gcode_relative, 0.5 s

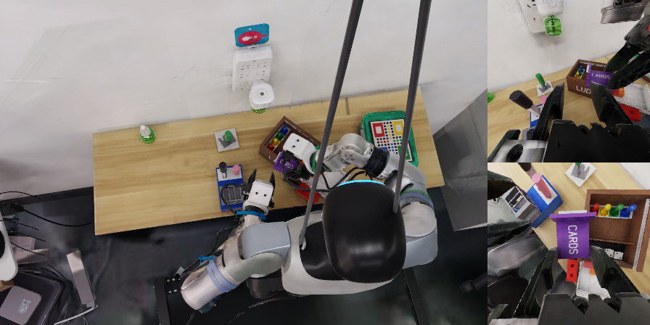R 223 48 119, 10 48 -87, 84 -51 -19, 42. L 195 124 150, 93 -24 -27, -27 -96 -7, 36. Camera -71 178 1220, 27 0 -96, 0 -100 0

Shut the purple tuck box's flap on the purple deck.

T1 G91 G1 X0.0 Y0.0 Z0.0 A0.0 B0.0 C0.0 S0.0
T2 G91 G1 X-8.4 Y-22.8 Z-3.3 A0.6 B0.8 C-10.5 S36.4
